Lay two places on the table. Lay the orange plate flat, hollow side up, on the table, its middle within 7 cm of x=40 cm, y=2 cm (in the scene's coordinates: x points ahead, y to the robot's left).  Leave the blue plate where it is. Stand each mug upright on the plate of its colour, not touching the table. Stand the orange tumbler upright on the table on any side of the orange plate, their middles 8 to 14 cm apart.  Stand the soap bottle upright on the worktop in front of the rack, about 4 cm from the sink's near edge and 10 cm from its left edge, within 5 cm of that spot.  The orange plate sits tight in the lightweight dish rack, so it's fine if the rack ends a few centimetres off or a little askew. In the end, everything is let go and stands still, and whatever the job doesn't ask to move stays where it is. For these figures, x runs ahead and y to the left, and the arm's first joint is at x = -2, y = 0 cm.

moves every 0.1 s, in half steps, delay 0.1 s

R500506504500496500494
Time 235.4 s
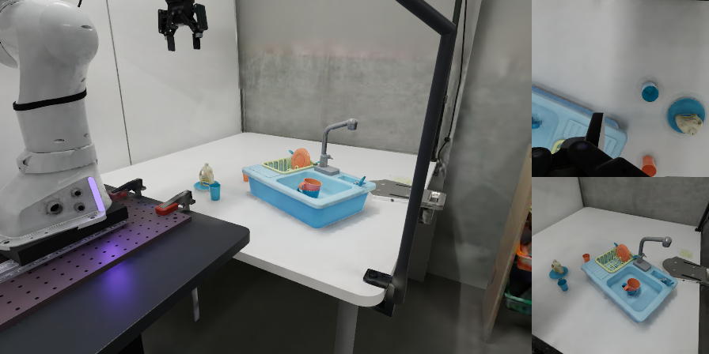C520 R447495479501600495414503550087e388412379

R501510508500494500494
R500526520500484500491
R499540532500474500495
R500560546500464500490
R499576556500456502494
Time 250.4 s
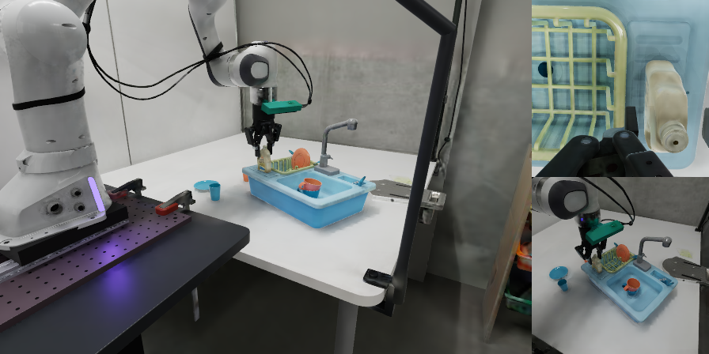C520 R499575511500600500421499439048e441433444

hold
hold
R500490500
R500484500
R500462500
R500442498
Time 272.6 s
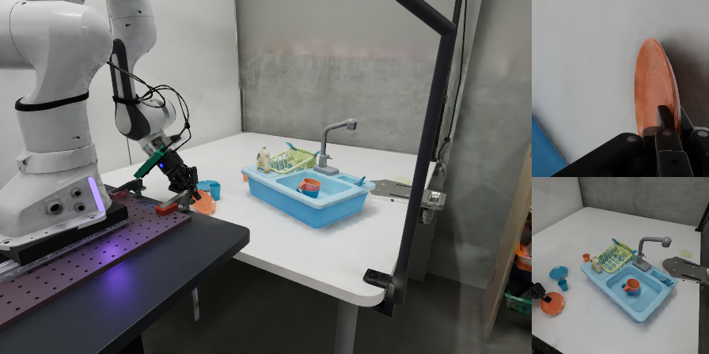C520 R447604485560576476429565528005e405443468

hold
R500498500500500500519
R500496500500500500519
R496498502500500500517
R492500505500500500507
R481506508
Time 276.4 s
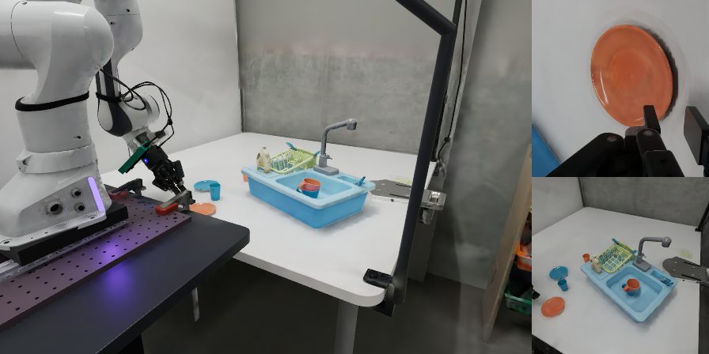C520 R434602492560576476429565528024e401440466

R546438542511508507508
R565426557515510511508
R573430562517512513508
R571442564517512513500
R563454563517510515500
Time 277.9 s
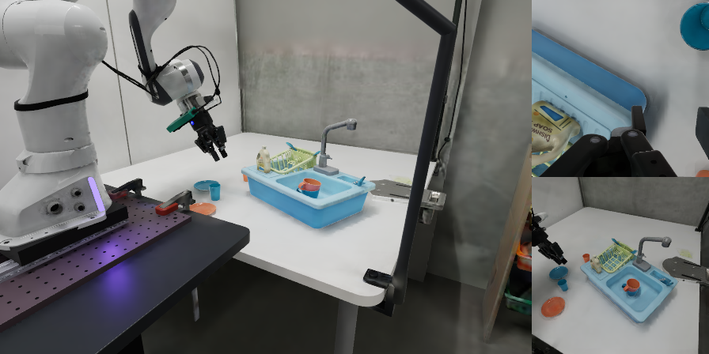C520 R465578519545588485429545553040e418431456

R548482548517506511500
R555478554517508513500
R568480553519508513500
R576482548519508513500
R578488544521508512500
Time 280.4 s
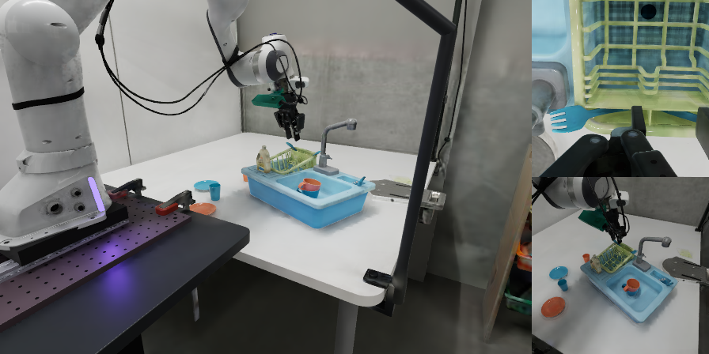C520 R527567533521597514440502580040e451443446

R513532517
R507534515
R503536516
R499536514
R499534514
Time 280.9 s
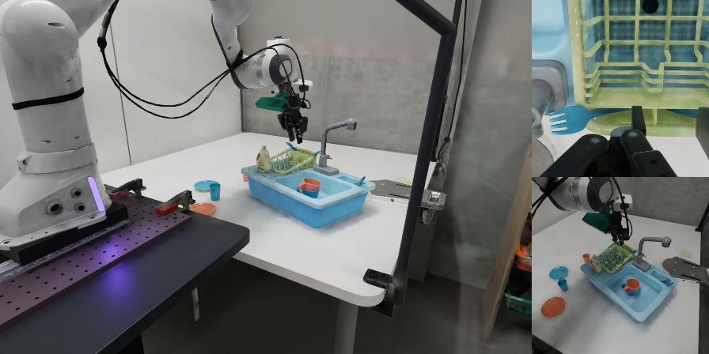C520 R529569534520597514441500580040e453446447

R499532514
R499526514
R499524514
R499522514
R499520514
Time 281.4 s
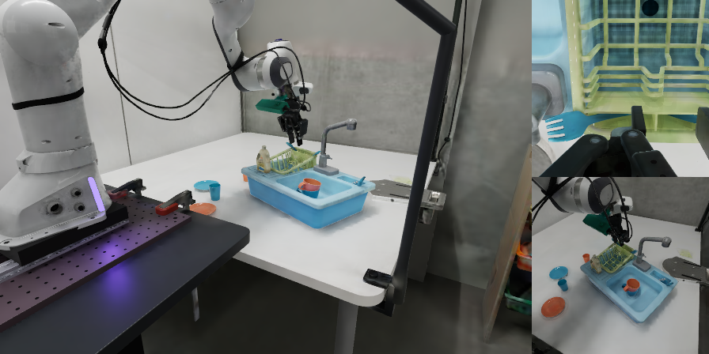C520 R529571534520597514441500581040e454448447

R499520512
R499520512
R499514508
R498508506
hold
R500496500
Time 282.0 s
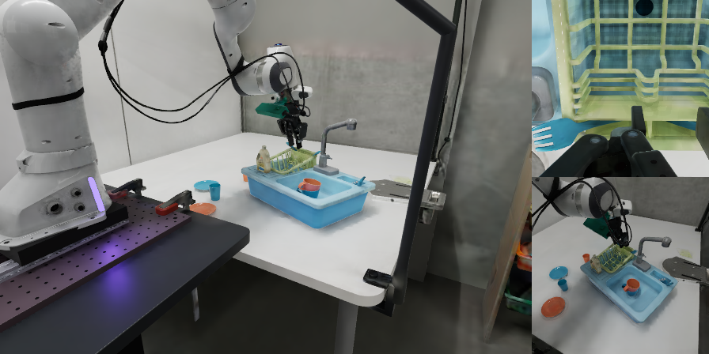C520 R529574536520597516440499580040e454449448

R502494498
R502496496
R502498494
R500498494
R498498496
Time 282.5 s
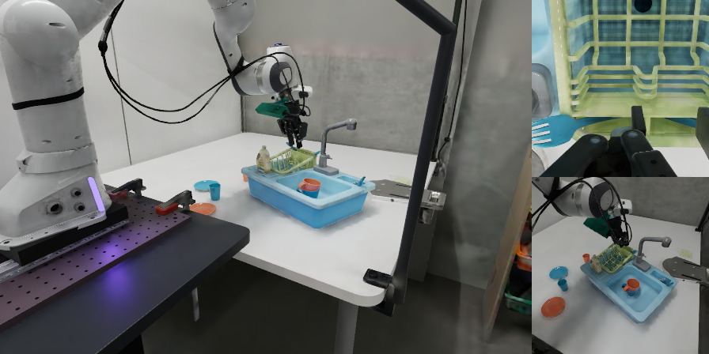C520 R529574536520597516440499580040e454450448

R498498496
R498498496
R498498496
R498498496
R498498496
R496498496
R496498496
R496498496
R496498496
R496498496
R498506494
R499512490
R503530488
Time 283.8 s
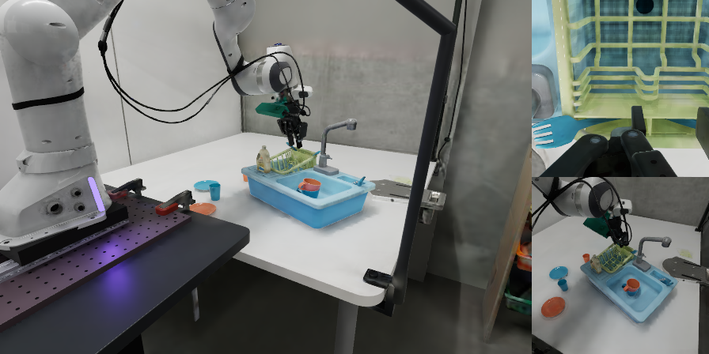C520 R529574535520597515440499580040e454449448

R507542489
R509542493
R512546503
R513546511
R513544515
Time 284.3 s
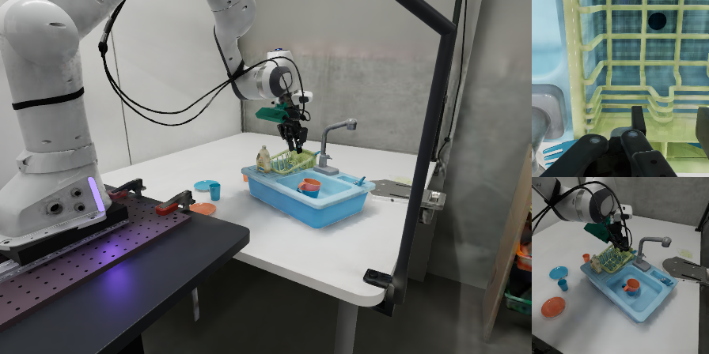C520 R529579532519597514441500581040e455451449

R516540519
R518532521
R520530522
R520530522
R520530522
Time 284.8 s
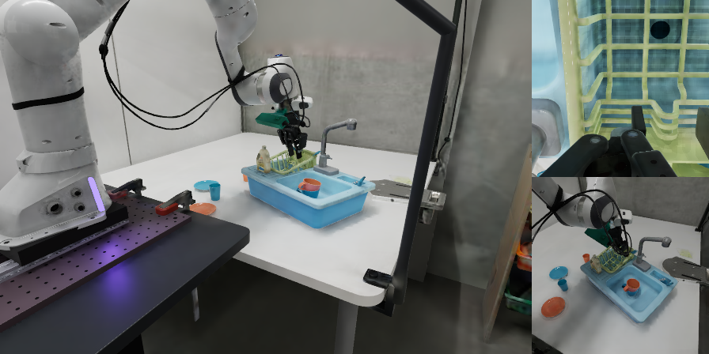C520 R529583532519597514441500581040e456453450

R520528522
R518526523
R518522521
R518520521
R516518519
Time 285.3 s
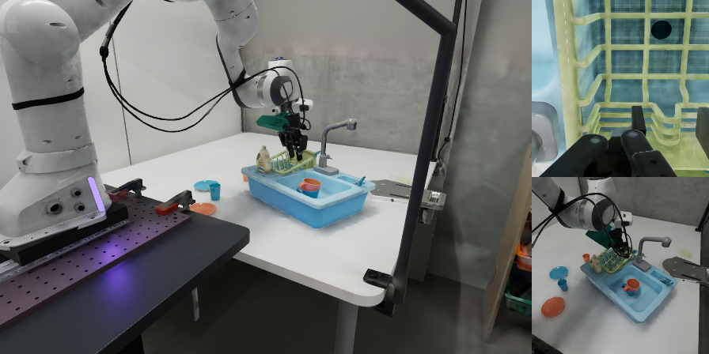C520 R529584532519597514441500581040e456455450

R516516519
R516516519
R516516519
R513516515504498498460
R509512511502498498460
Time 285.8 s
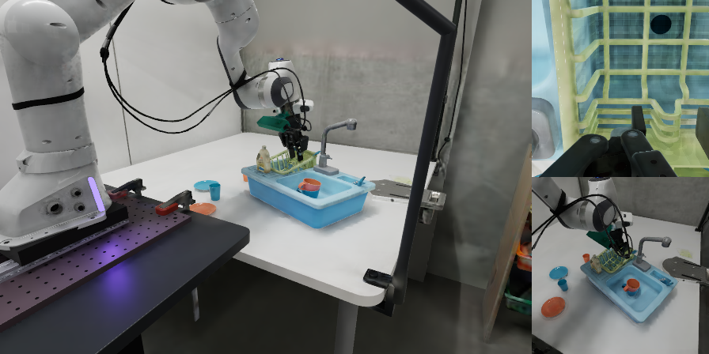C520 R531586534520597515440500580036e457456451

R507508507502500500464
R502500504500500500475
R500496500500500500484
R500496500500500500484
R500496500500500500484
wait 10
R500496500498500502490
R498496498496500504490
R498494498491500511490
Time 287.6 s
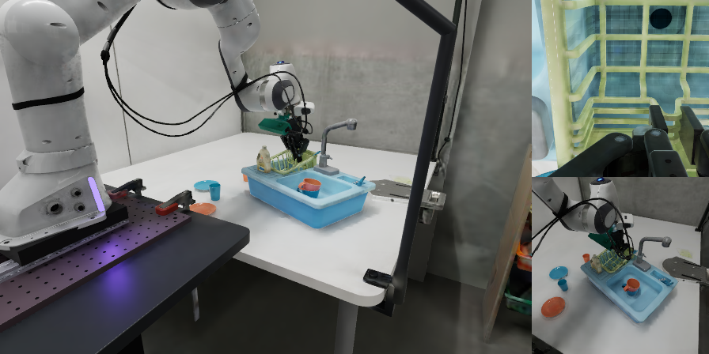C520 R531587535520597516440499580016e457458451

R496492498487500515490
R496492498486500521490
R494498496484500523490
R496504494484500525490
R498512494484500525490
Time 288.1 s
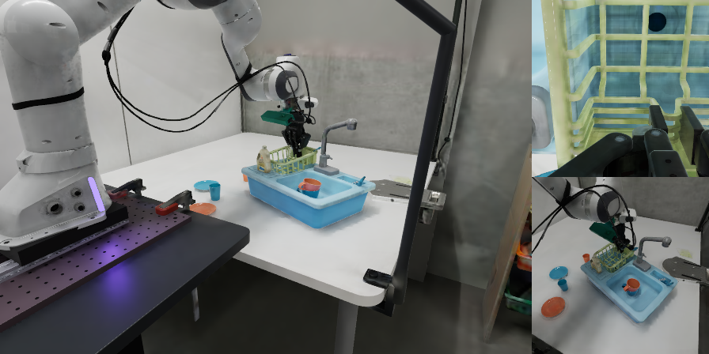C520 R531582535510599507440501580016e458460452

R500522496486502521490
R500530498489502517490
R500542500493502513490
R500550498497502508490
R500554498498502506490
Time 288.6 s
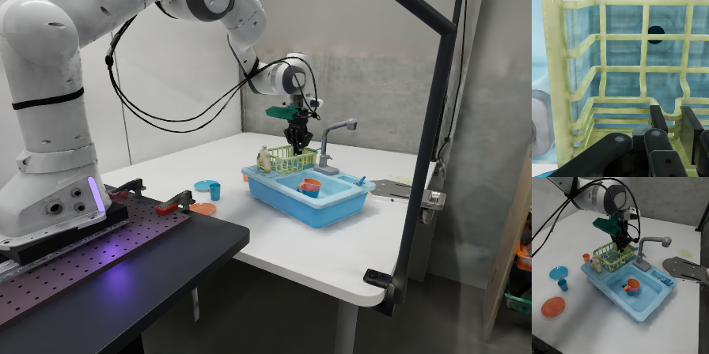C520 R531584535502600501440501580016e459465453

R498552496
R498544496
R498538496
R498534496
R498534496
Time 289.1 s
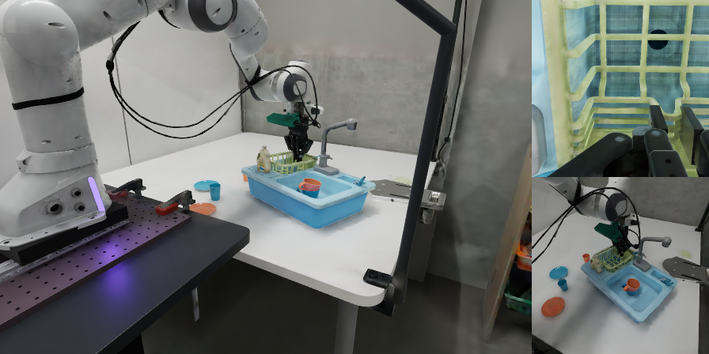C520 R531589535501600500440500580016e460470454

R498532496
R498532498
R498532498
R498526498
R498524498
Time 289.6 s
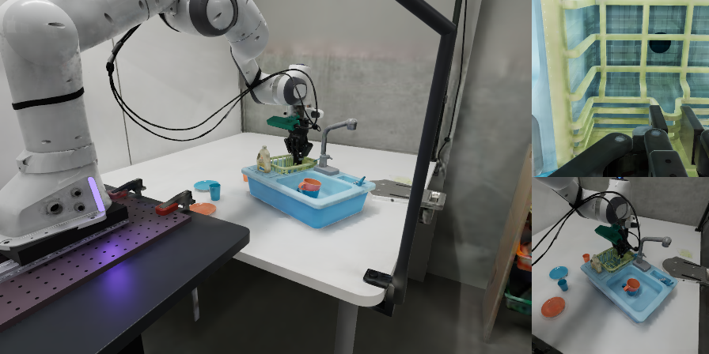C520 R531592534500600500440500580016e460472454

R498520498
R498518498
R498516498
R498518498
R498516498
R500512500
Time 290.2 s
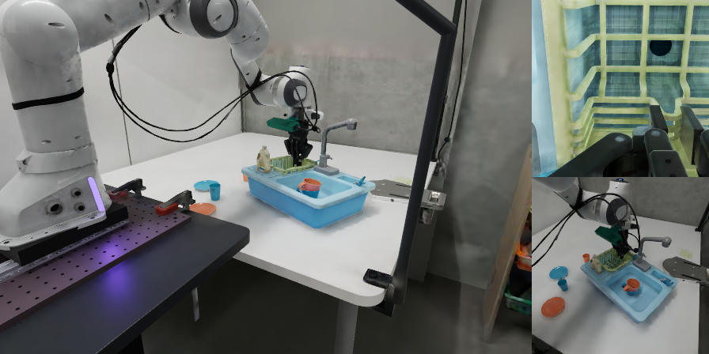C520 R530594534500600500440500580016e461473454

R502506500
R502504500
hold
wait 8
R500500498498500500520
R500498498498500500520
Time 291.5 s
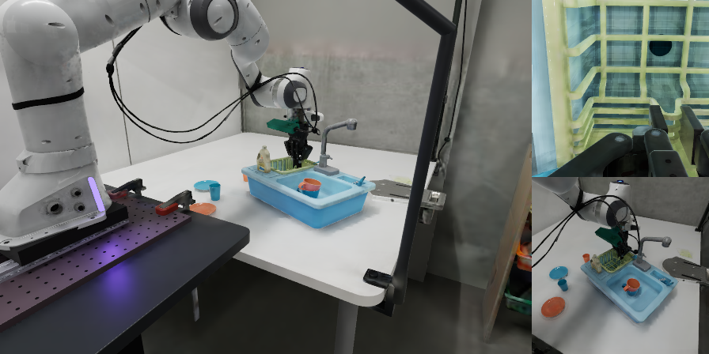C520 R531594535500600500440500580016e461474454

R500498498498500500519
R500494500500500500510
R502488500
R504486502
R504486502
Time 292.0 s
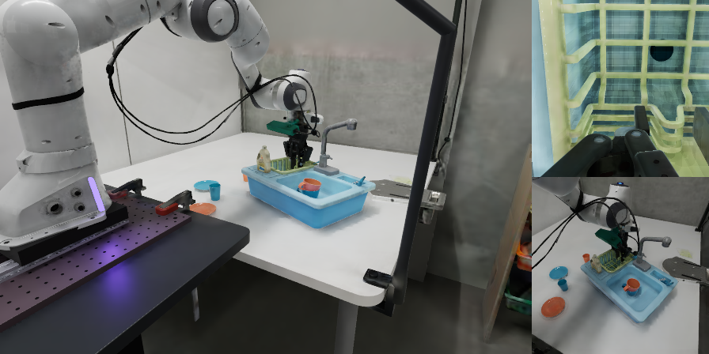C520 R531595534500600500441500580036e461474454

R500488500
R498490498
R496492496
R496494496
R496494494
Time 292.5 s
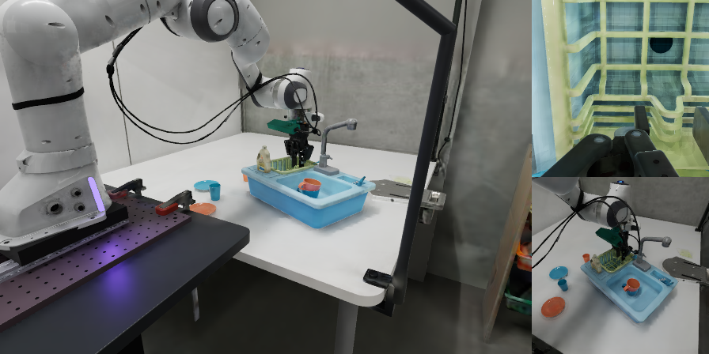C520 R531594535500600501441500580036e461474454

R494496495
R494498495
R494500495
R494500495
R496500494
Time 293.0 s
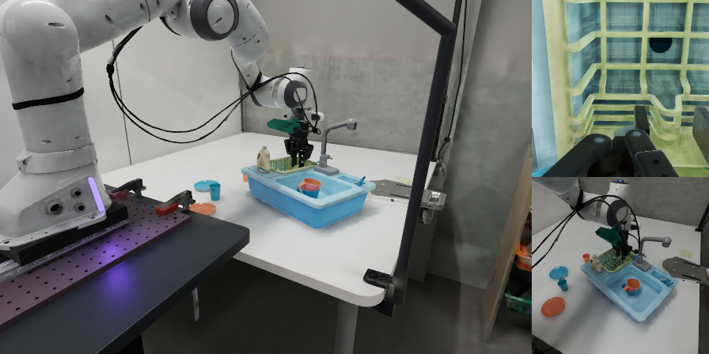C520 R531594535500600500441500580036e461474454

R498500496
hold
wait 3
R500492500
R498484500
R496462498
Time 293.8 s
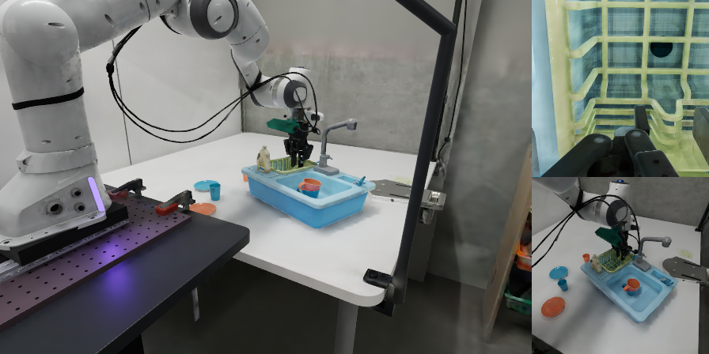C520 R531593534500600500441500580036e461472454

R494442495
R489412489498500500511
R485390483498502502511
R475384464496506504527
R468388448496512506519
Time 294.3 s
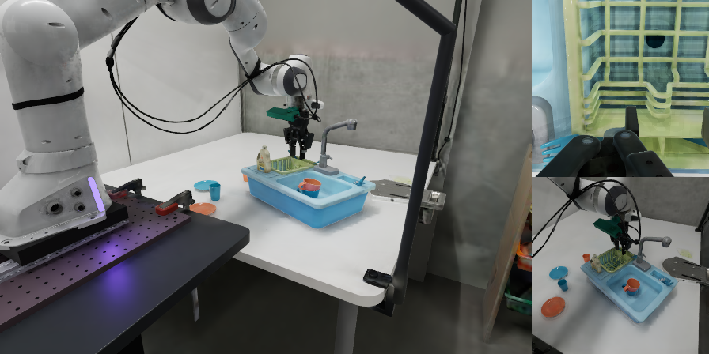C520 R530579534500600500441500581049e459462451

R460414427496520506535
R455440413497526508525
R455460411496526506515
R459476409496530506506
R465484409496532506500
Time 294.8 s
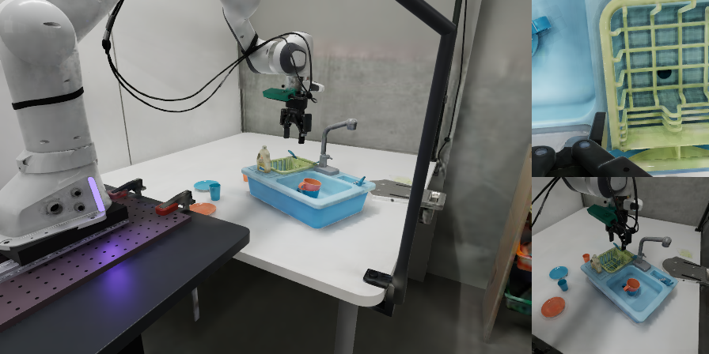C520 R524567519493600498451499587084e455446444

R473488416498532504500
R495496418498536504500
R514504421498538502500
R523506436500534502500
R542514444500532502500
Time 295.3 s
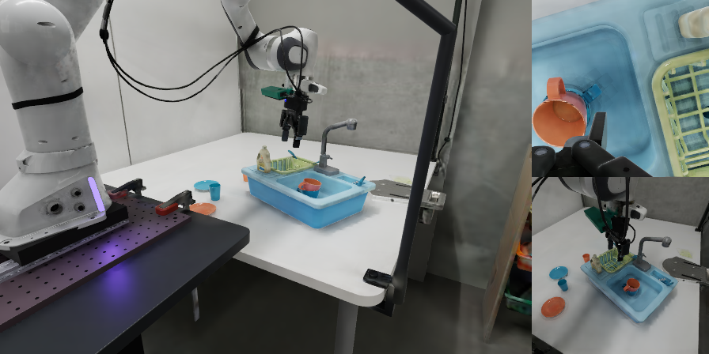C520 R521567501486599496468499595085e453439437

R554522451500532502500
R567526455500532502500
R571538458498530502500
R570544468498528504500
R567548481498524504500
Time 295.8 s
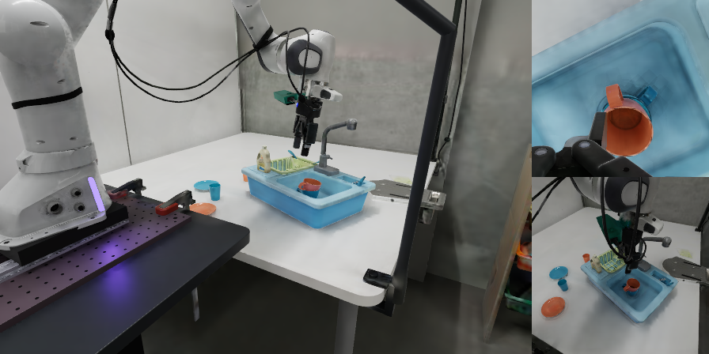C520 R529570488483599498485499599085e457440434

R556540497498518502500
R551540506498514502500
R543536511498512500500
R539534511498512500500
R537532511498510500500
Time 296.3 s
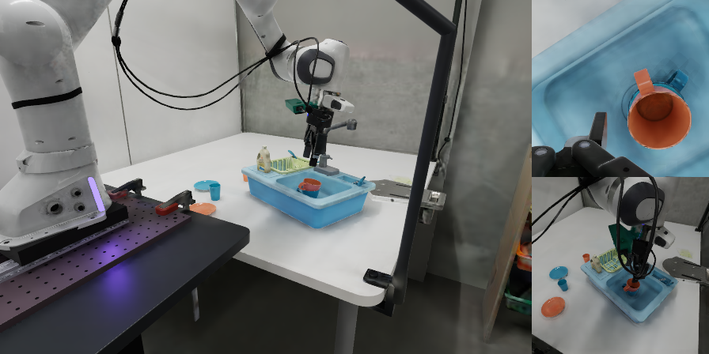C520 R534576484481598499492500600085e461445433

R535528511498510500500
R531528514498508500500
R529528516500506500500
R526528518
R524526518
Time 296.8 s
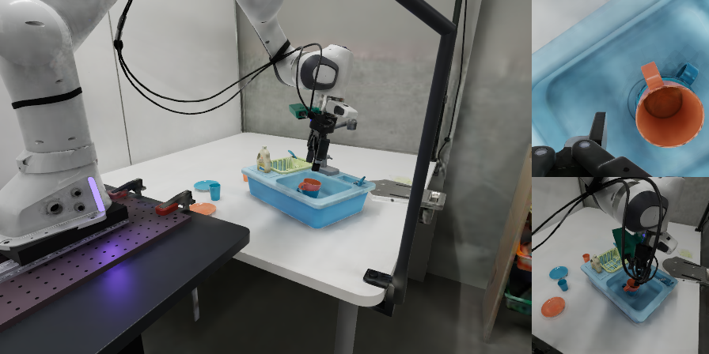C520 R536579483480598499494500600085e463447434

R524522518
R524518518
R526514520
R526512520
R526512518
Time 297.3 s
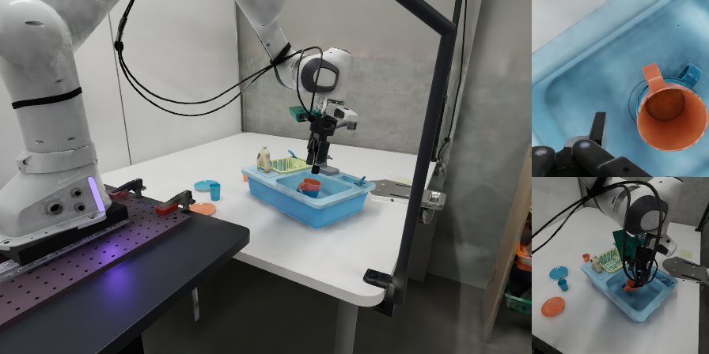C520 R536580483479598499494500600085e464449434

R524512518
R521512516
R517508515
R513502513
R507496507
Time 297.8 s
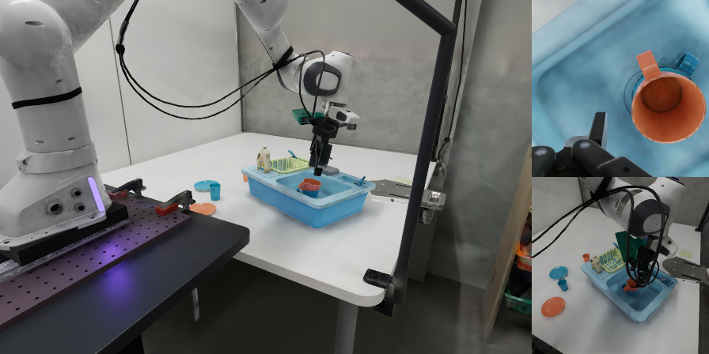C520 R539583485480598500496500600085e465452435

R500494504
R498494500
R496496496
R496498494
R496498494
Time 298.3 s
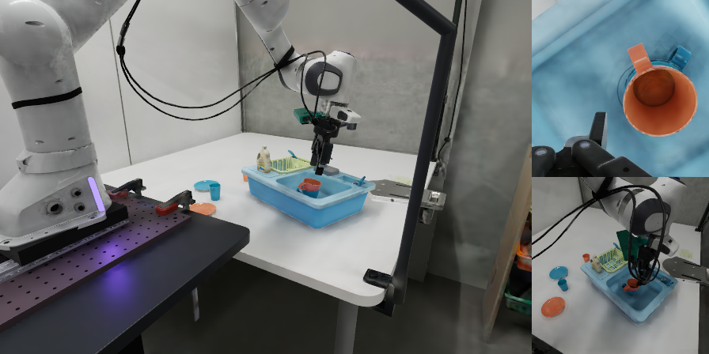C520 R539582486480598500496499600085e465452435

R496498494
R496498494
R496498494
R496498494
R496498494
R498496496
R498496496
R500494498
R500496498
hold
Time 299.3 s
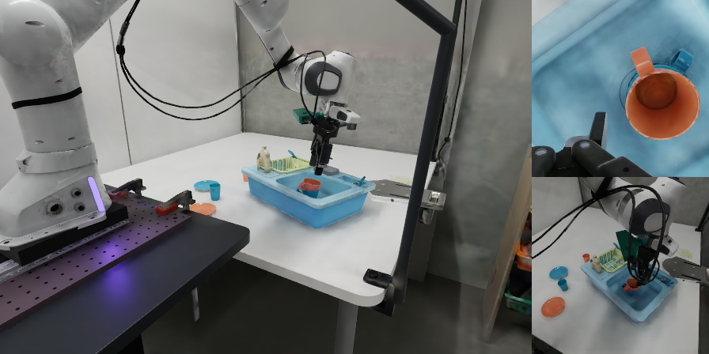C520 R539582485480598499496500600085e465452435

hold
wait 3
R502510500
R502520500
R500534500
R500544502
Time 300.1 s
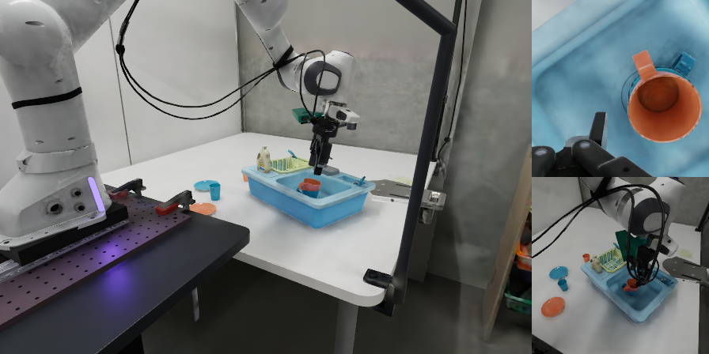C520 R537583485479598499496500600085e465452435

R502548504500502496500
R504548506
R509538507
R509534507
R510530505
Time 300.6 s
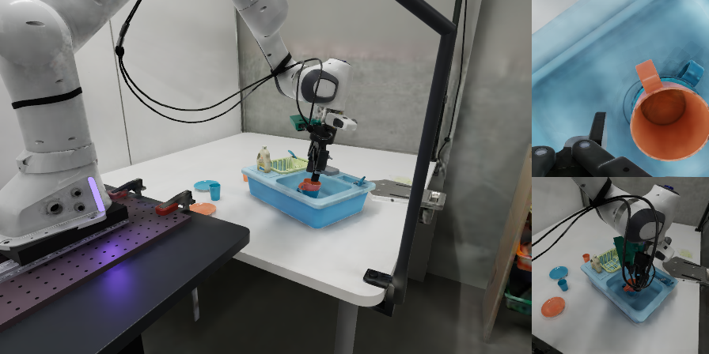C520 R536588484480598499496501600085e465454436

R510532505
R510532505
R510532505
R510530505
R510524505
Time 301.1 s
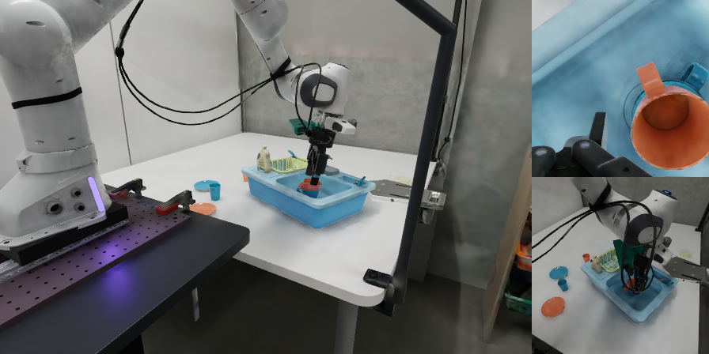C520 R536591484480598498496501600085e466455436

R511520507
R513518507
R513516507
R513516507
R510514505
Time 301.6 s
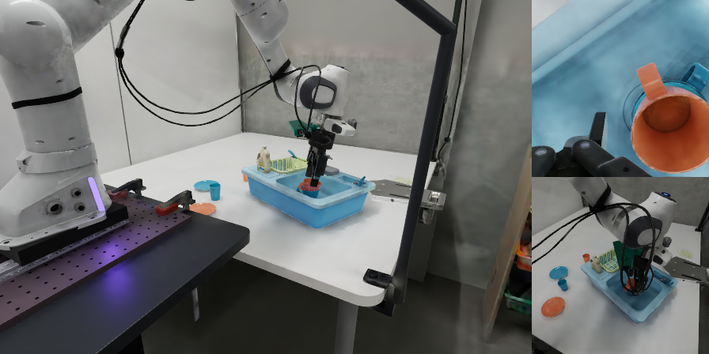C520 R536592484480598499496501600085e466456436

R508512505502500500460
R508506505502500500460
R506502505500500500460
R504498504500500500460
R502498502500500500460
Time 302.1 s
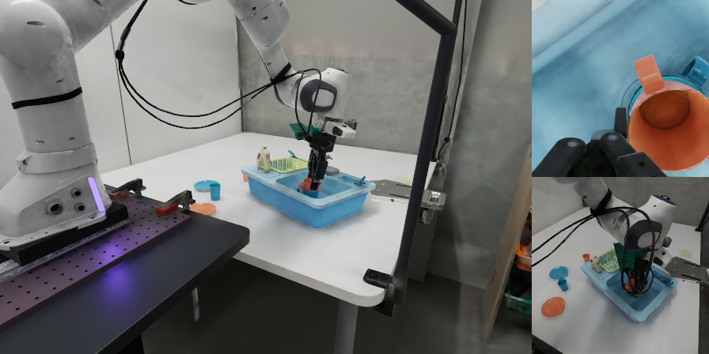C520 R537593485481598499496500600057e467457437

R498498500500500502460
R496498498500500502460
R496498498500500502460
R496498498
R496498498
R496498498
R496498498
R496498498
R496498498
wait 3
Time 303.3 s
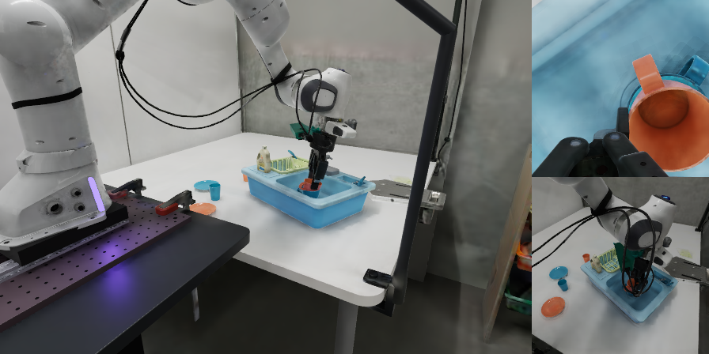C520 R537593485481598499496501600057e467457437

hold
R500494500
R500490500
R502478502
R504466502
R506440502
R504420500
R488404499
R472398498502498498490
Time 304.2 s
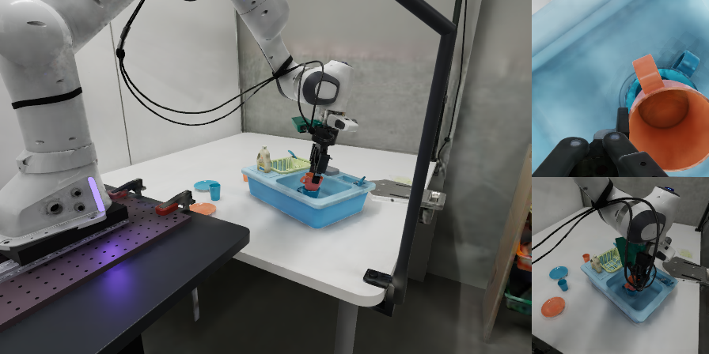C520 R539585486480598499496500600057e465453436

R439412495502496496490
R413428493500494494490
R411450491500494494490
R403466492501496492490
R401476490501496490490
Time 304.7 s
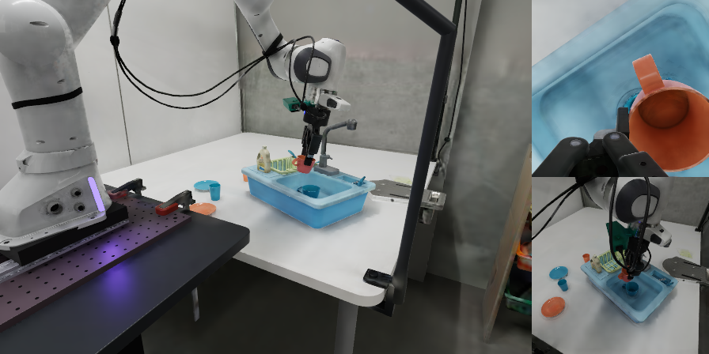C520 R529573486481598498493501600057e457441434

R395482490503498488490
R391482491503498488490
R387478493503496488490
R387476493503496488490
R389480495503496488490
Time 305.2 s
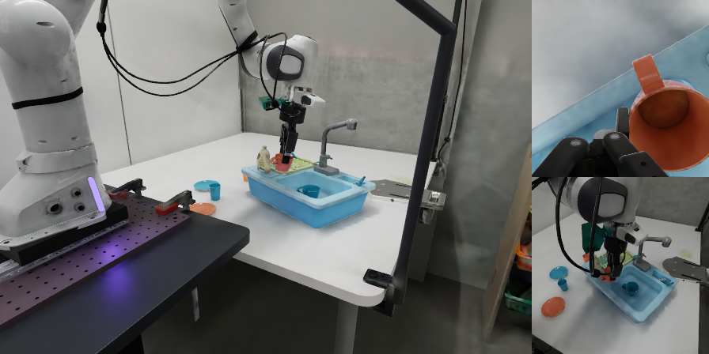C520 R511572485484599497490501599057e448431433

R391486495503496486490
R397492494505496486490
R399502494505496486490
R403512494505496486490
R407516495503496486490
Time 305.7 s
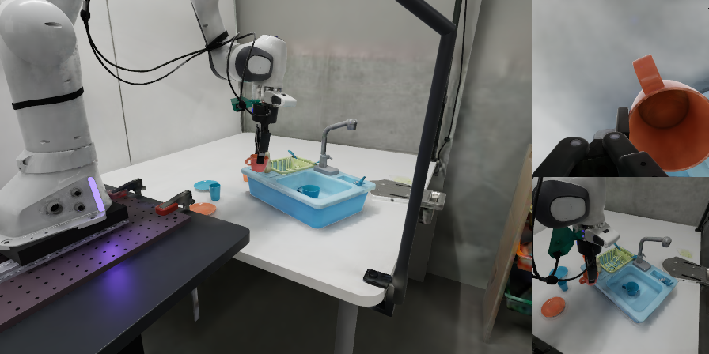C520 R492574485487599498487501599057e439425432

R411526497503496486490
R416532499503496486490
R418536499503494486490
R420540498503494488490
R420542500505494488490
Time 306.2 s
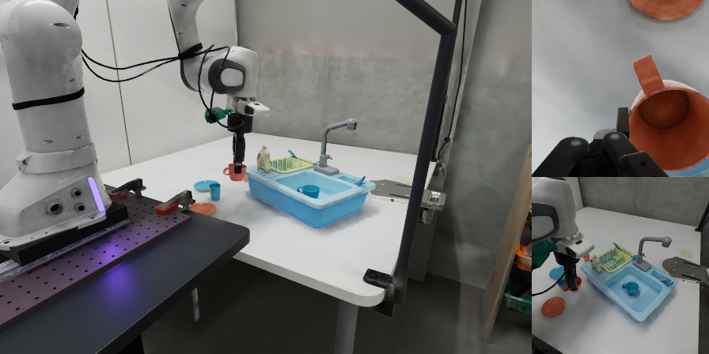C520 R475581484491600497485501599057e435424435

R422546504505494488490
R422552504505492488490
R422554506503492488490
R424556506503492488490
R430556508505494490490
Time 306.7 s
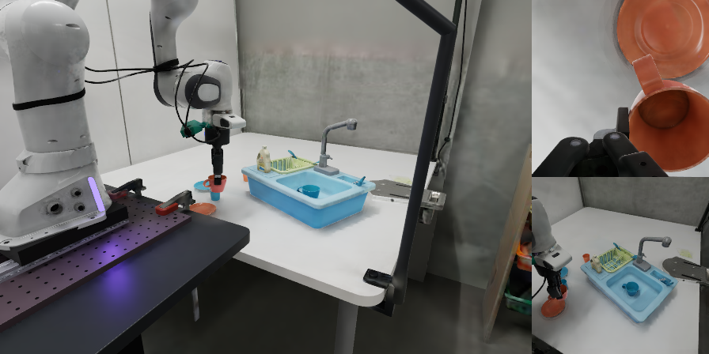C520 R460591483495600497482502598057e433427442

R441552509505494490490
R455548510505496492490
R469536509505496494490
R479530512505496494490
R487526511506498496490
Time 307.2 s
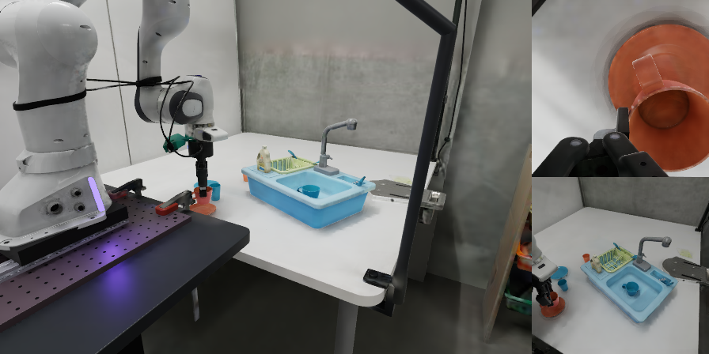C520 R450600483498600497480503598057e431432451

R489524511506498496490
R491522513506498496490
R491520517506498496490
R495518518506498496490
R498518520506498496490
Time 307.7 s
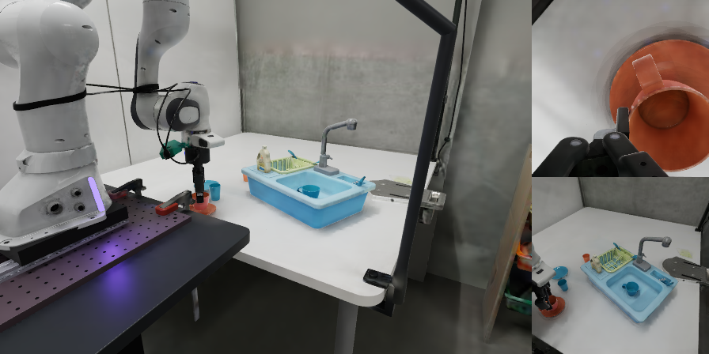C520 R448604482499600497479503598057e431435454

R500516520506500496490
R501514518506500496490
R501510518508500495490
R501506518508500495490
R501504518506500498490
